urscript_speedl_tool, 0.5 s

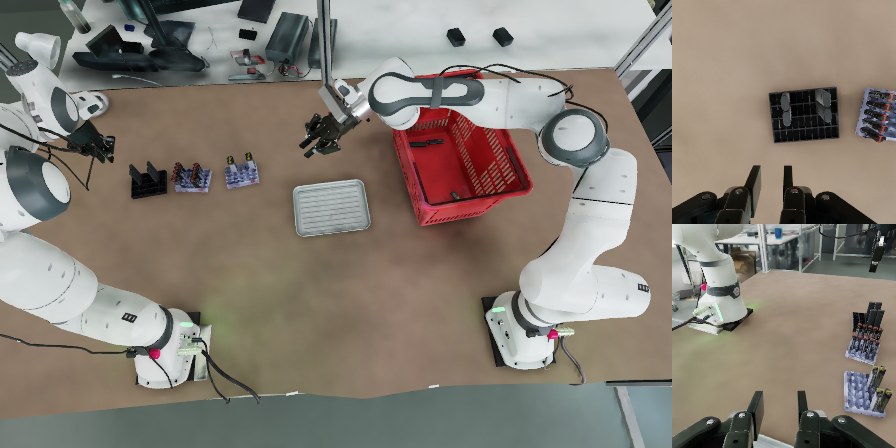R -98 893 636, -78 50 -38, -44 0 90, 33. L -730 959 654, -2 100 -3, 99 3 11, 22. Camera 1166, -1 91 41, 100 1 0

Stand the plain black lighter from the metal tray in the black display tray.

speedl(in_tool([0.000, 0.000, 0.000, 0.00, 0.00, 0.00]), a=5) # right
rq_move(159) # right
speedl(in_tool([-0.001, 0.000, 0.000, 0.00, -0.01, 0.00]), a=5) # left
rq_move(192) # left
